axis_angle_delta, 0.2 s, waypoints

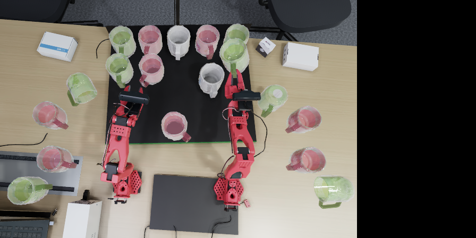R 375 -182 181, 100 4 3, -3 93 -37, 11. L 291 162 182, 84 -9 -53, -12 -99 -1, 35. Camera 2 0 919, 25 1 -97, 6 -100 0

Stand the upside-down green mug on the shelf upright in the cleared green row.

right position: 0.0 -2.3 -4.7; rotation: 0.99 -0.02 -0.12 16.1; gripper: 0.0
left position: 0.0 0.2 0.1; rotation: -0.20 -0.98 0.10 0.3; gripper: 3.6
